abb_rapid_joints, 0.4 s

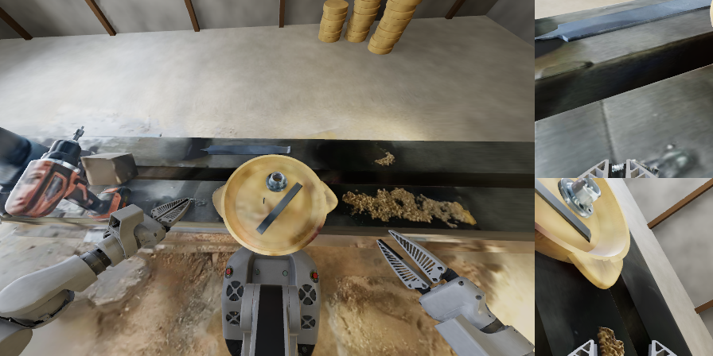R joints -122 -45 20 -115 -11 9 22, 274 -302 110, 85 39 -35, 50 -40 77, 32. L joints 82 59 15 -95 -49 25 -14, 386 310 19, 75 -35 -56, -43 -90 0, 7. Base. Camera 215 3 563, 45 4 -89, 4 -100 -2
T_ROB_R: MoveAbsJ [-122.4,-44.7,19.9,-115.2,-10.7,8.7,22.0], vmax, fine, tool0;
T_ROB_R: g_MoveTo 32.5;
T_ROB_L: MoveAbsJ [82.4,59.0,15.2,-95.0,-49.2,24.9,-14.5], vmax, fine, tool0;
T_ROB_L: g_MoveTo 7.2;
Set_base [0.0,0.0,0.0];

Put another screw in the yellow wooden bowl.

T_ROB_R: g_MoveTo 33.2;
T_ROB_L: MoveAbsJ [83.1,61.9,11.5,-99.5,-52.8,28.9,-13.4], vmax, fine, tool0;
T_ROB_L: g_MoveTo 1.7;
Set_base [-0.2,0.2,0.0];
